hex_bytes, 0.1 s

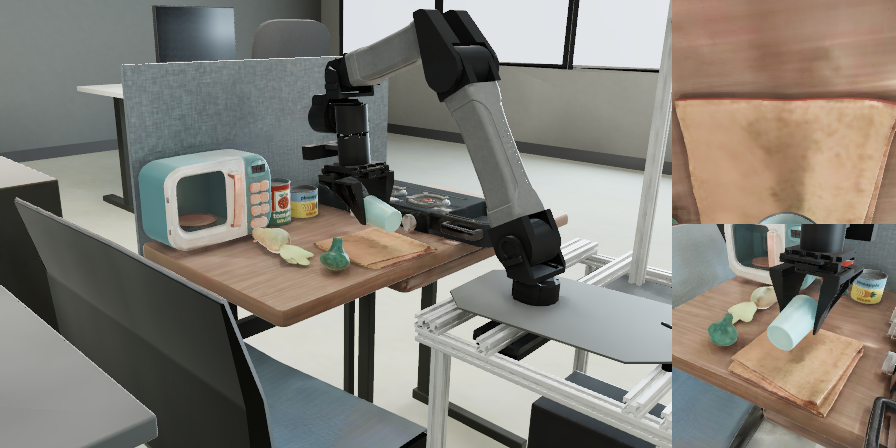R 67 315 1077, 7 100 -5, 79 -3 61, 46. Camera 379, 0 29 96, 100 0 0

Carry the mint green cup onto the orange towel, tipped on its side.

7F77FE82B7FB7F2800FD6
